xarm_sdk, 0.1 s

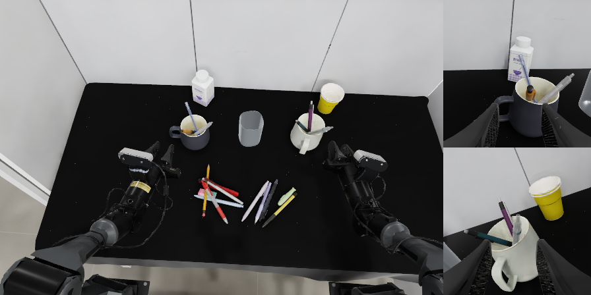R 365 -262 151, 97 10 -20, 1 -91 -40, 36. L 354 209 151, 94 -26 -21, -24 -96 11, 36. Camera -48 51 900, 48 0 -88, 2 -100 1
right.set_servo_cartesian([365.5, -261.6, 151.0, -116.4, -63.2, -60.1])
right.set_gripper_position(309)
left.set_servo_cartesian([353.8, 208.8, 151.2, 151.2, -76.3, 14.2])
left.set_gripper_position(304)

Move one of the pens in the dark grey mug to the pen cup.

right.set_servo_cartesian([371.2, -257.6, 145.5, -111.6, -62.6, -64.3])
right.set_gripper_position(267)
left.set_servo_cartesian([356.9, 199.7, 143.9, 146.2, -77.0, 18.0])
left.set_gripper_position(299)
